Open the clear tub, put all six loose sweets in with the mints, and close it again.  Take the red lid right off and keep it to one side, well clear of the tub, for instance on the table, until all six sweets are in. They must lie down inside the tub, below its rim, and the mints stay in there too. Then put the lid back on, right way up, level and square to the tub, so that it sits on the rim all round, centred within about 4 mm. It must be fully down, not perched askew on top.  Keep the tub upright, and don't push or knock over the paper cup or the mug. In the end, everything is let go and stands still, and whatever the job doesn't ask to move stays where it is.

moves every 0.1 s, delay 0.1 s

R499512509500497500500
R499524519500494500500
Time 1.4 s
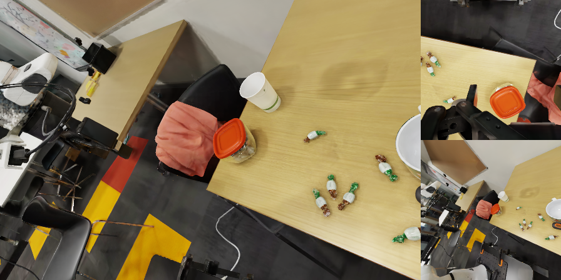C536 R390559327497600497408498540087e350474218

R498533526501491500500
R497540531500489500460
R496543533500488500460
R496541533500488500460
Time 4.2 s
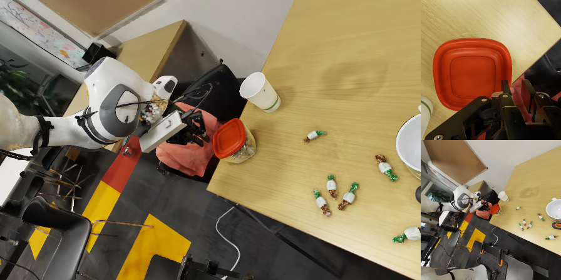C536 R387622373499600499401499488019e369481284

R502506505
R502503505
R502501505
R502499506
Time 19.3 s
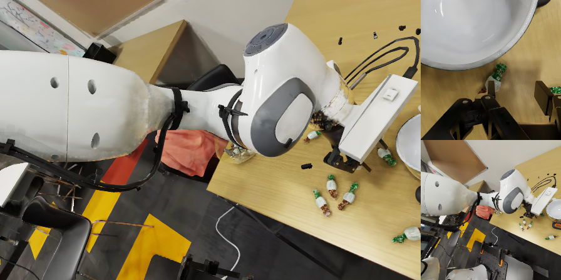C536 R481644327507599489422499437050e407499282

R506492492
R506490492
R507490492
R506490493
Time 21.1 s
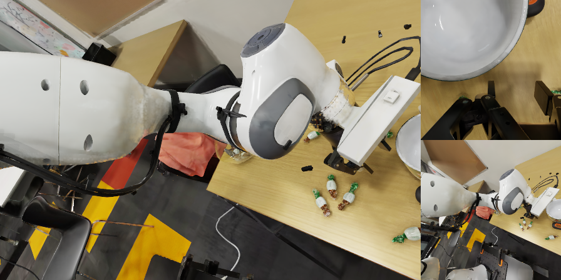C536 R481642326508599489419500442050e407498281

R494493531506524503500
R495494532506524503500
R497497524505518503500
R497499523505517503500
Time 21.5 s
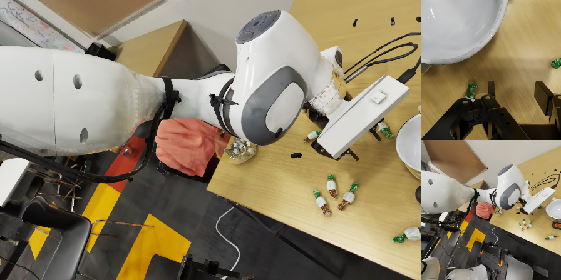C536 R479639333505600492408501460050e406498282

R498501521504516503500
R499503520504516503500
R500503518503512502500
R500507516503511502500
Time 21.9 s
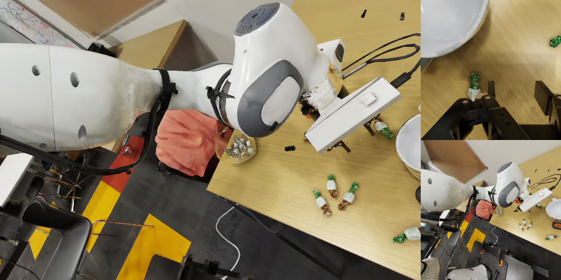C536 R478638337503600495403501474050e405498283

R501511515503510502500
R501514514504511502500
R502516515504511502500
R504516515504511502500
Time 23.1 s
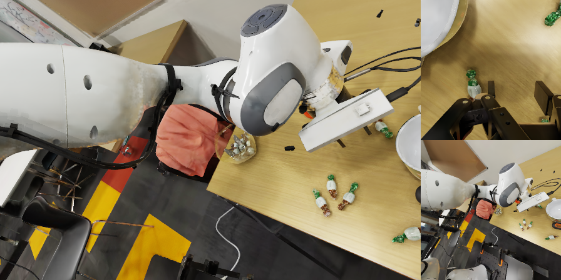C536 R477641341499600499400499491050e406500284

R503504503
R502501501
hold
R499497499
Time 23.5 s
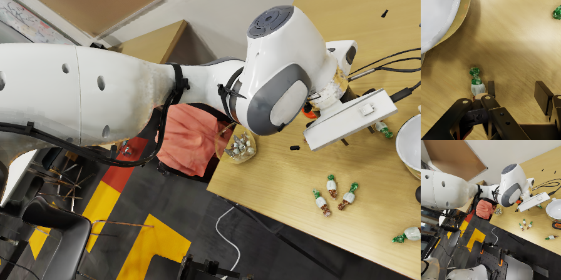C536 R478643342500600500400500492050e407502286

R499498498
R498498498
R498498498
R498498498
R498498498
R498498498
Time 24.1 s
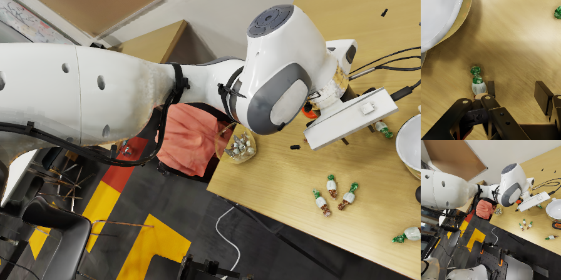C536 R478643342500600500400500491050e407502286

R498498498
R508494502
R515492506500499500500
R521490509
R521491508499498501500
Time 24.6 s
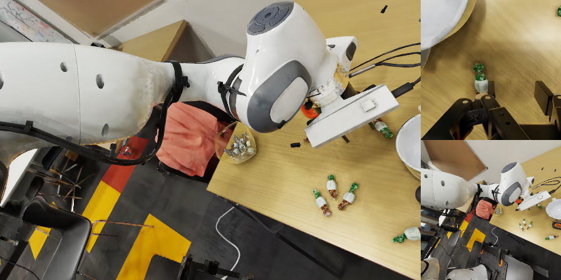C536 R480641343500600501400500491050e407502285

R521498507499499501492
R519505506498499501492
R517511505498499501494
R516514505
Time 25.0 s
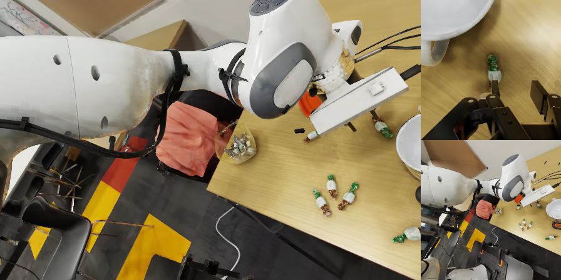C536 R484638346500600501401500489041e408503285

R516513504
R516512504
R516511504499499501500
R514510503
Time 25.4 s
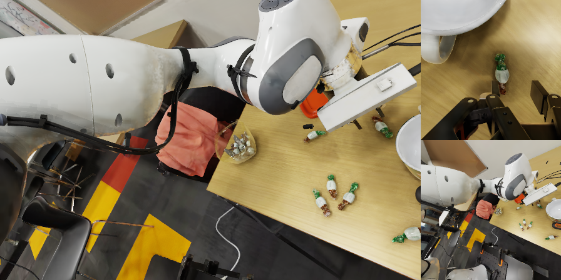C536 R486640347500600501401500489041e410506287

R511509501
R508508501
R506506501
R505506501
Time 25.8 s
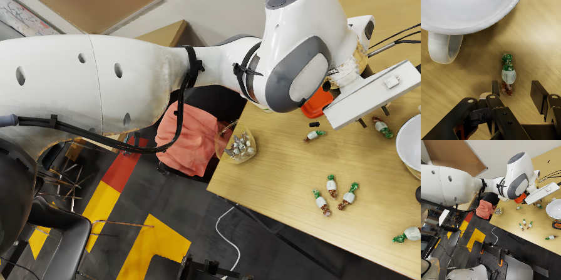C536 R488641347500600501401500488041e411508287

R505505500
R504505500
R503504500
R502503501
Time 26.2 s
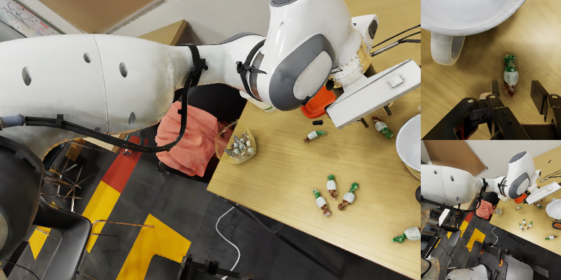C536 R489642347499600500401499488041e412509287

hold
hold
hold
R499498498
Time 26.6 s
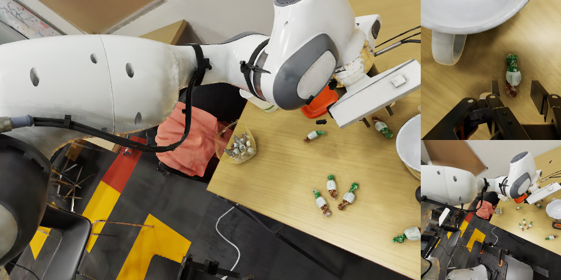C536 R490643348499600500401499488041e412510288

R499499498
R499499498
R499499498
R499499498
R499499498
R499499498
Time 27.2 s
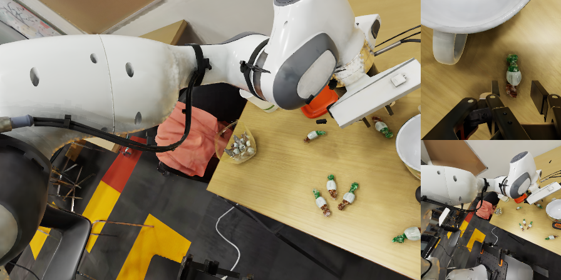C536 R490643348499600500401499488041e413510288

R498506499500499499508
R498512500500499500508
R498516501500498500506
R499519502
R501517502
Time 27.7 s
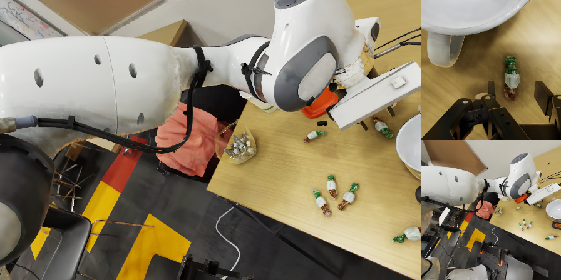C536 R489645347498600499401498487050e413511288

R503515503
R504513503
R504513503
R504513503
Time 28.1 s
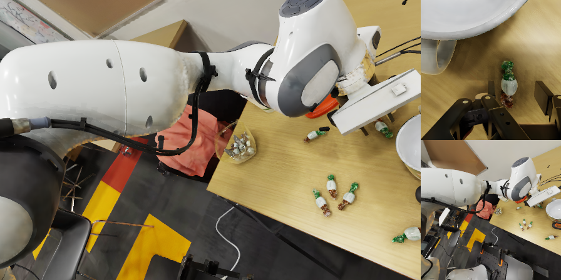C536 R488648347498600499401497486050e413513288

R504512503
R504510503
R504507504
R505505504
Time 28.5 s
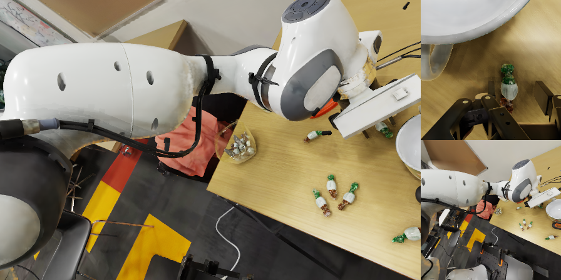C536 R487650346498600499401498486050e414514289

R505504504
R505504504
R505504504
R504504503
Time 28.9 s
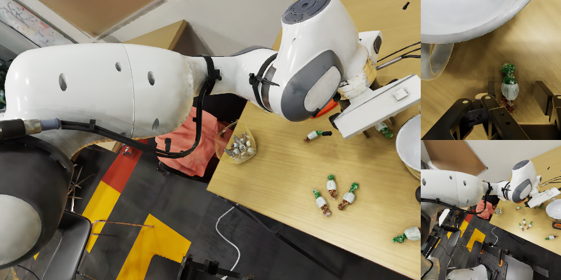C536 R488650347498600499401498486050e414514289

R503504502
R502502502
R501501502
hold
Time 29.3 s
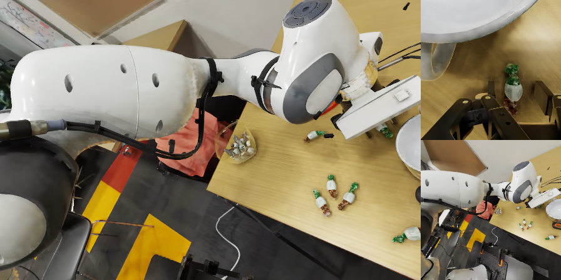C536 R488652347499600500401499486050e414515289

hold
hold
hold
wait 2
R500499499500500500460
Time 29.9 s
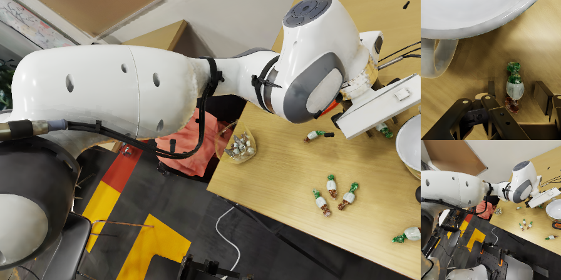C536 R489652347500600500401500486050e414515289

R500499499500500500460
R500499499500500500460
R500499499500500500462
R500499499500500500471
